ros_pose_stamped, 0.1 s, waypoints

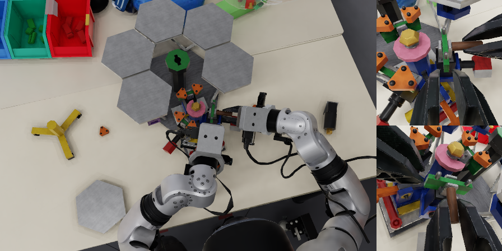R 344 -77 132, 48 74 -47, 87 -32 38, 9. L 317 -32 133, 82 -32 -48, -38 -93 -3, 12. Camera 83 70 929, 30 -7 -95, -22 -98 0
right_pose: {position: {x: 0.3436, y: -0.0765, z: 0.1324}, orientation: {x: -0.644, y: -0.565, z: -0.497, w: 0.139}}
right_gripper: {position: 0.0092}
left_pose: {position: {x: 0.3175, y: -0.0315, z: 0.1327}, orientation: {x: 0.843, y: -0.173, z: 0.502, w: 0.087}}
left_gripper: {position: 0.0116}

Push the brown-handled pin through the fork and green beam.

right_pose: {position: {x: 0.3440, y: -0.0785, z: 0.1336}, orientation: {x: -0.644, y: -0.563, z: -0.499, w: 0.139}}
right_gripper: {position: 0.0144}
left_pose: {position: {x: 0.2994, y: -0.0065, z: 0.1469}, orientation: {x: 0.847, y: -0.173, z: 0.495, w: 0.089}}
left_gripper: {position: 0.0105}
